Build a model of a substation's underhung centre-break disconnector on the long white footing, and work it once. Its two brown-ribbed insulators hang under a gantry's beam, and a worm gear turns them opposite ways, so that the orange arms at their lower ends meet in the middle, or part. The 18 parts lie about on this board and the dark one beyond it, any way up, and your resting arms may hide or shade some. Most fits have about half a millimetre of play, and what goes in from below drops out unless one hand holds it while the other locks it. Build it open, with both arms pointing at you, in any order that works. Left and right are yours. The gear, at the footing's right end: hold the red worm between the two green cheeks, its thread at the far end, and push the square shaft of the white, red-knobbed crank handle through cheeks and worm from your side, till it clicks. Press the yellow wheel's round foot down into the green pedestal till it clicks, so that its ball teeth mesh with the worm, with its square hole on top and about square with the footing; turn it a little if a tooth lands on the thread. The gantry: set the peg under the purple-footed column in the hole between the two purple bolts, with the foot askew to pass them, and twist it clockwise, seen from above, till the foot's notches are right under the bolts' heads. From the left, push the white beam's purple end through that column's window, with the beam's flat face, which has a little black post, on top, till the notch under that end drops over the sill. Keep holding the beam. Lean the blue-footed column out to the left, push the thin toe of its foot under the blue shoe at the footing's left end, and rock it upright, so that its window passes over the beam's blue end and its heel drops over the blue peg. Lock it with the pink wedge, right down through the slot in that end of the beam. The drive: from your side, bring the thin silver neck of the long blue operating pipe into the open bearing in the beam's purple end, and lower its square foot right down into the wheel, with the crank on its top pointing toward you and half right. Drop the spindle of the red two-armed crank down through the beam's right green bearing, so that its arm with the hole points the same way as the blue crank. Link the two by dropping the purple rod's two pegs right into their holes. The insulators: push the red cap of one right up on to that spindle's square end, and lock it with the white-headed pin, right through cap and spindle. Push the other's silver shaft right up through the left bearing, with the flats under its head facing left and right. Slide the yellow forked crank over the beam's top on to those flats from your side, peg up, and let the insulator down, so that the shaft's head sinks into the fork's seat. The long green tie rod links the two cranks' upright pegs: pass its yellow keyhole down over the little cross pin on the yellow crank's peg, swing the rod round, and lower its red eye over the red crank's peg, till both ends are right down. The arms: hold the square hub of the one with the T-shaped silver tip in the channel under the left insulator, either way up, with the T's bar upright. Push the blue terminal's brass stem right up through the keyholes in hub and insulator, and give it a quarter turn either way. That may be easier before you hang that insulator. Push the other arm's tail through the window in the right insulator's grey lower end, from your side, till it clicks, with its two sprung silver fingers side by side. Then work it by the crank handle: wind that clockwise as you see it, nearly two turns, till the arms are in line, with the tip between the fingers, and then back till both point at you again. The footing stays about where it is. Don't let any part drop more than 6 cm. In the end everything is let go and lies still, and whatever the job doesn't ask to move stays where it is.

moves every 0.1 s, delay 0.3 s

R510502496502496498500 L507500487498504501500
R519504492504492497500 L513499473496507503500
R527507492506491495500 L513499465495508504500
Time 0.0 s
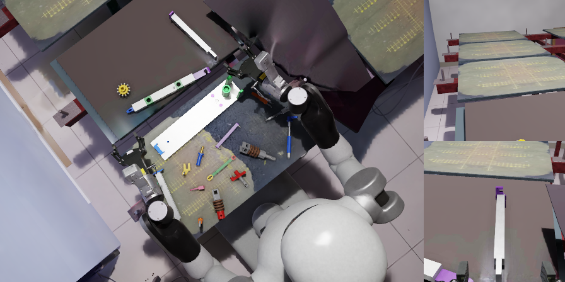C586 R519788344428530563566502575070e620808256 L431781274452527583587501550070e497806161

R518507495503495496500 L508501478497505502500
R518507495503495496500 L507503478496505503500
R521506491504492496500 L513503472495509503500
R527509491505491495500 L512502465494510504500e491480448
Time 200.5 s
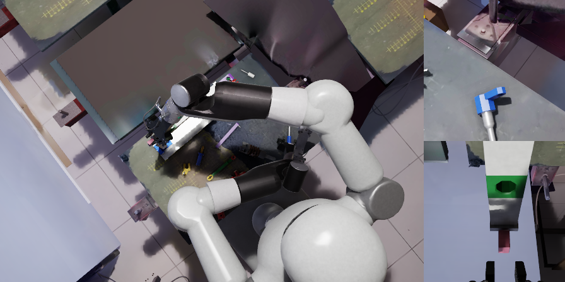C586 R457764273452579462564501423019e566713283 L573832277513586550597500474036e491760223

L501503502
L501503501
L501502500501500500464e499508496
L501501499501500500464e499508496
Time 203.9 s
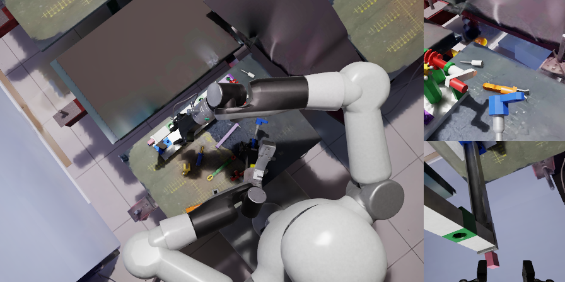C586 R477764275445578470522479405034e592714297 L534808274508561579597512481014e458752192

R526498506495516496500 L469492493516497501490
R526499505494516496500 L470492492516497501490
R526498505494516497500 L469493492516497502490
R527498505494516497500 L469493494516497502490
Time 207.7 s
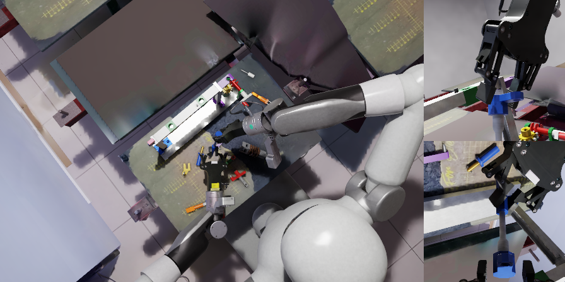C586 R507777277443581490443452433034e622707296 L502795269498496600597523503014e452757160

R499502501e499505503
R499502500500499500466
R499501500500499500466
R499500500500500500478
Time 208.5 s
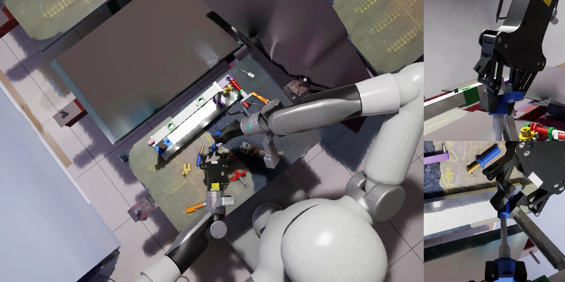C586 R506778277443582490443452433021e620708296 L502795269498496600597523503014e452757160

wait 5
L501500500500500500514
L501500500500500500510
L501500500500500500508
hold
hold
hold
R504498511506494499490
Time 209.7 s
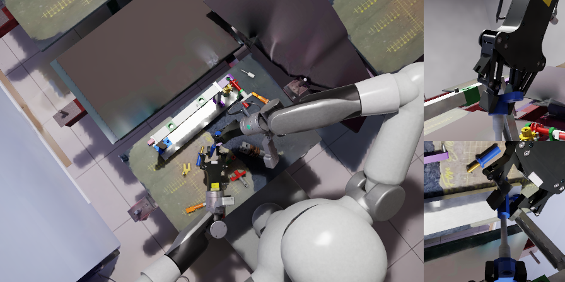C586 R506778277443582490443452433021e620708296 L502795269498496600597523503023e452757160

R507495522512489498490
R507492528514488498490
R508492529514488498490
R508493528514488498490
R508492528514488498490
R508492527514487499490
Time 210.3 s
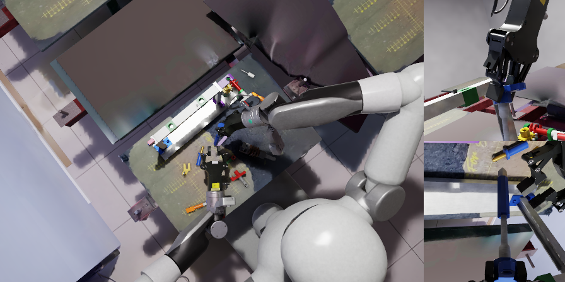C586 R509776287448585496456469416021e621708296 L503795269498496600597523503023e452757160

R507492528514487499490
R509493530512489498490
R510493530511490498490
R507495520507494499490
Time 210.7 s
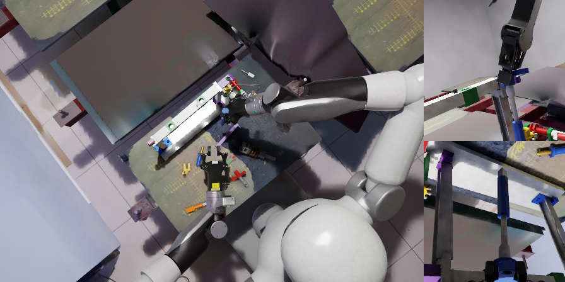C586 R512774298450586505473490404021e624709296 L503795269498496600597523503023e452757160

R505496516
R505496517
R506496518e504495497
R505497514e503492495
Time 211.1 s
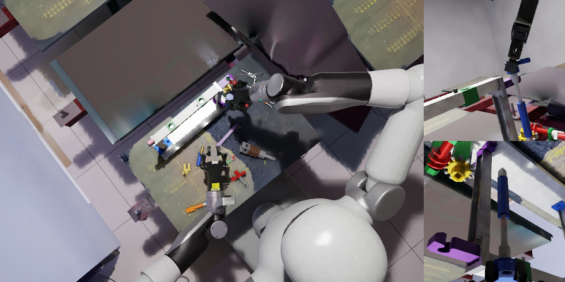C586 R515771307451587509483501401021e626711297 L502795269498496600597523503023e452757160

R504496513
R503496510
R503498509
R503498509e501490495
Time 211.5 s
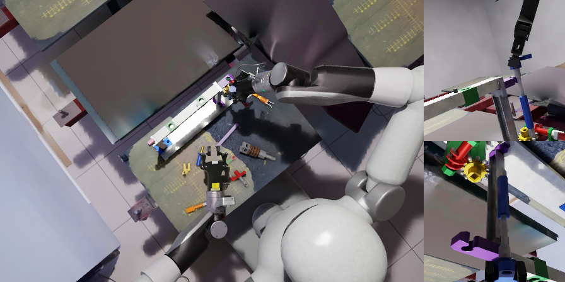C586 R517770313451587509483500401021e627710296 L502795269498496600597523503023e452757160

R503498508e500487493
R503496509
R502497506
R501499503
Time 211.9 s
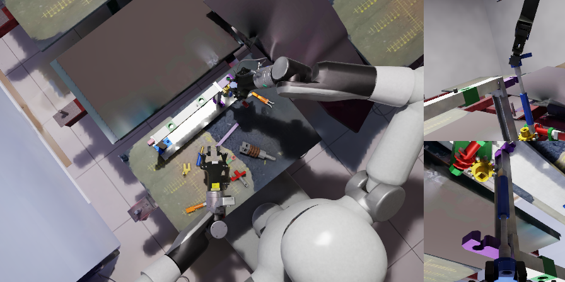C586 R518770316451587508483500401021e627709295 L502795269498496600597523503023e452757160

R501499502e500495497
R501499501e500495497
R501498501
hold
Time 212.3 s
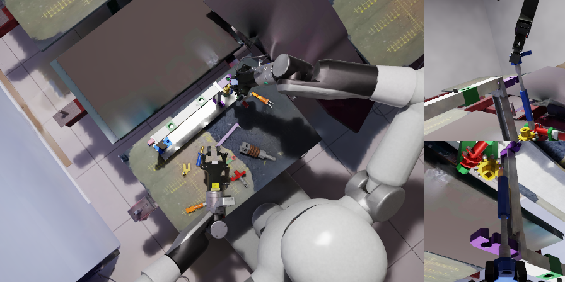C586 R518770317451587509483500401021e627707295 L502795269498496600597523503023e452757160

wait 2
R498499504
R495499508500501499490
R494500508
R495501506
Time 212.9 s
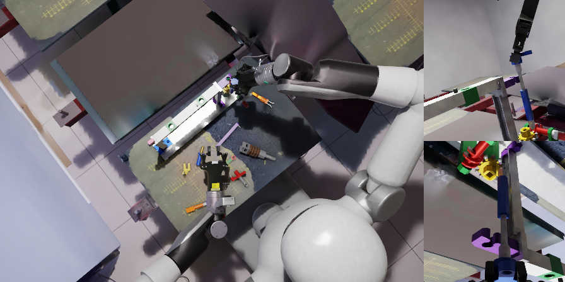C586 R518769318451587509483500401021e626706294 L502795269498496600597523503023e452757160

R496501506
R496501506e492493498
R497501503e494493497
R497499504
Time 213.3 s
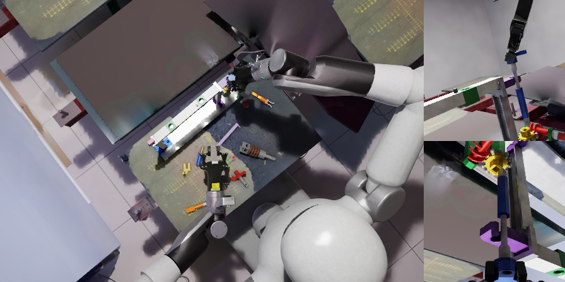C586 R516769321451587509482501402021e624705294 L502795269498496600597523503023e452757160

R496499505
R497500504
R499502501
hold
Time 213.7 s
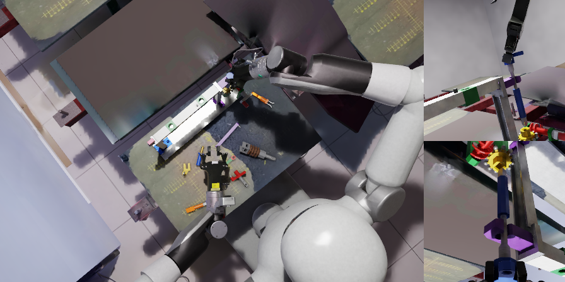C586 R514769322451587509482501402021e622704294 L502795269498496600597523503023e452757160

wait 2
R500504500
R500507500
R500508499
R501508500
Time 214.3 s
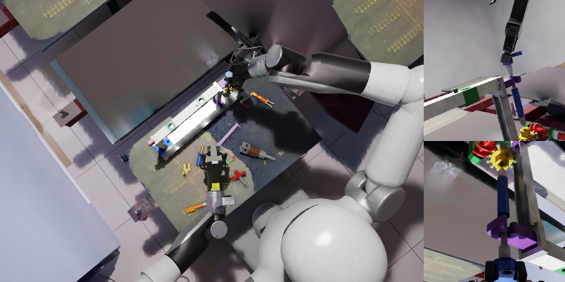C586 R514769323451587510482501402021e621704294 L502795269498496600597523503023e452757160

R501508500
R501509500
R501507500
R501507500
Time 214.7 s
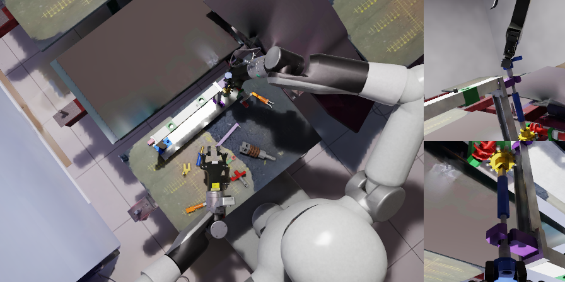C586 R514772323451587510482501402021e621705294 L502795269498496600597523503023e452757160

R500507500
R500508500
R501508500
R501505500
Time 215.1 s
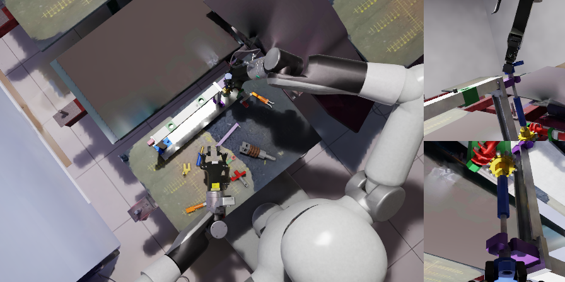C586 R514775323452587510482501402021e621706295 L502795269498496600597523503023e452757160

R501502500
hold
hold
hold
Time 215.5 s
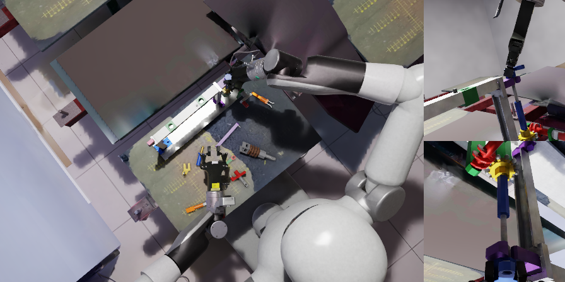C586 R514776323451587509482501402021e621706295 L502795269498496600597523503023e452757160

R500501500500500500514
R500501500500500500508
R500501500500500499506
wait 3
L501495489
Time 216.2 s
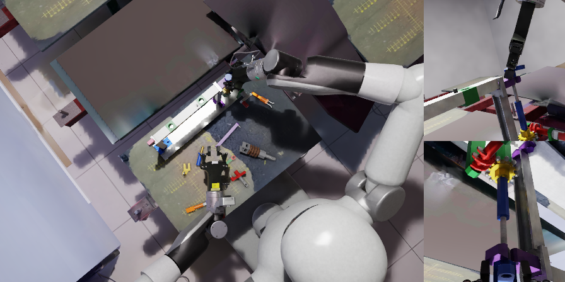C586 R514777322452587510482501402029e621706295 L502795269498496600597523503023e452757160

L502491478
L499495478499500505500
L495501483499501510500
L490509491499502514500
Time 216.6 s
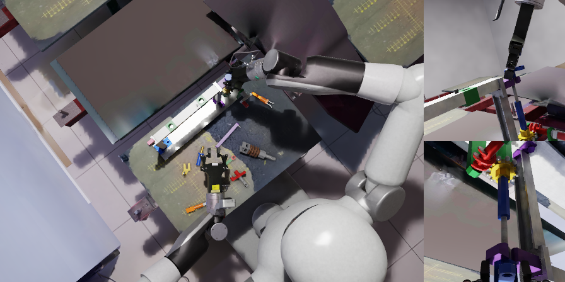C586 R514777323452587510482501402029e620706295 L503793265498496600597523503023e452756157

L486516498498502517500e502498486
L484518502498502519500e502500489
L484518501498502519500
L485518501498503519500
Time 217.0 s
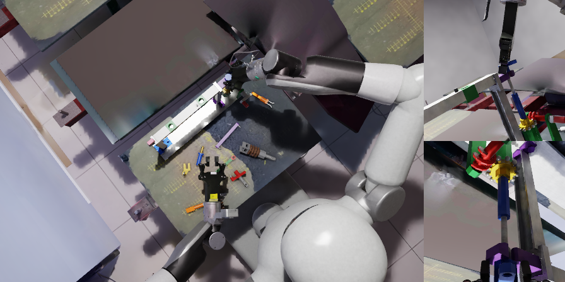C586 R514777323452587510482501402029e620706295 L500797260501499600591542499023e452753151

L484518502498503520500
Re502504502 L485516502498502518500
Re502504502 L489513501499502514500e501502496
L492510501499502512500e502504495
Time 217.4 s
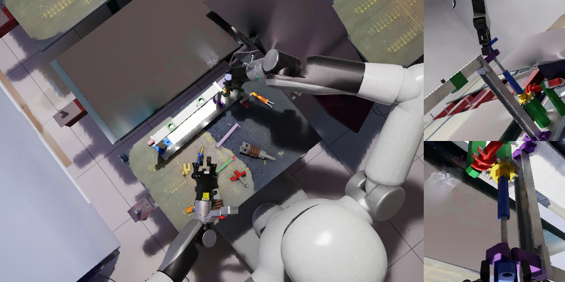C586 R514777323452587510482501402029e620706295 L494804261505503600575566495023e452753148

L494507500499500507500
L496505501500501505500
L496505501500501506500
L496506501499501506500
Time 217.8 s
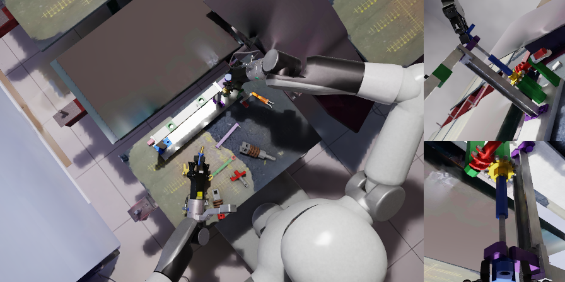C586 R514776322452587509482501402029e620707296 L490809261506506600563577492023e452753147

L497505501499502506500
L497504501500502506500
L496505501500501506500
L498503501500501504500
